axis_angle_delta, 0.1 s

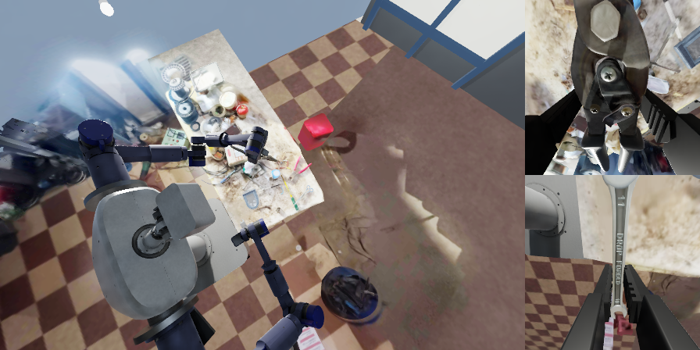R 266 -107 74, 0 0 -100, 100 5 0, 10. L 508 214 178, 1 6 -100, -80 -59 -5, 50. Camera 337 -114 1144, 13 22 -97, 86 -51 1

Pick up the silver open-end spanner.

right position: -0.1 0.4 0.0; rotation: 0.78 0.28 -0.56 0.5; gripper: 0.0
left position: -2.1 -3.7 -1.7; rotation: 0.24 -0.96 0.16 2.8; gripper: 0.9
